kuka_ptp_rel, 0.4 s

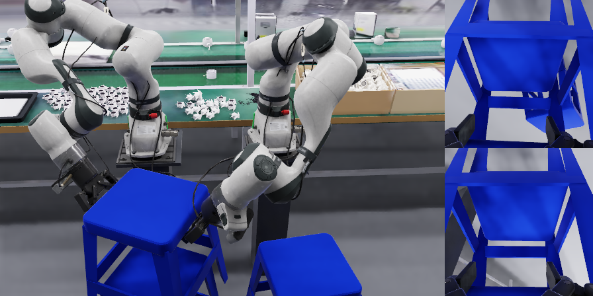R joints 33 -64 124 -109 21 140 -89, -524 74 13, 25 54 -80, -90 43 0, 89. L joints -110 -63 -122 -148 -50 157 106, -409 315 10, -28 -56 -78, 90 -44 -1, 89. Camera -1451 34 891, 84 -5 -54, -6 -100 0

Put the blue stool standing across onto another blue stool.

R: PTP_REL {A1 -1.75, A2 -3.18, A3 2.59, A4 1.76, A5 0.92, A6 1.98, A7 1.49}
R: GRIP(89.2)
L: PTP_REL {A1 3.65, A2 -3.24, A3 -5.22, A4 3.01, A5 -2.42, A6 2.57, A7 -1.38}
